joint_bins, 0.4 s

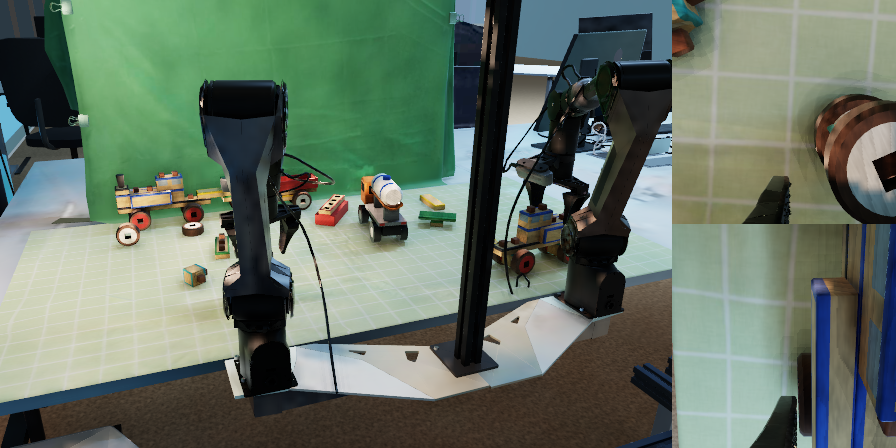R joints -20 69 -43 2 68 -117, 174 -354 111, 0 -1 -100, 99 11 0, 84. L joints -17 72 -41 8 50 -24, 238 251 93, 26 3 -96, 4 -100 -2, 77. Camera -689 424 499, 88 -31 -36, -33 -94 0

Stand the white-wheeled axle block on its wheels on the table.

128 128 128 128 128 128 213 92 95 164 185 113 55 200
